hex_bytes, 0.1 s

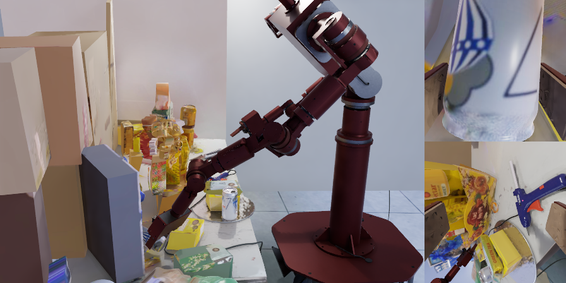R 113 762 2089, -80 51 -30, 47 86 19, 74. L -188 883 1449, -49 84 21, 53 10 84, 60. Camera 934, 0 34 94, 100 0 0

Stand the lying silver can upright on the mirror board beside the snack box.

8008008008008008000008357F67608047F9809BE5
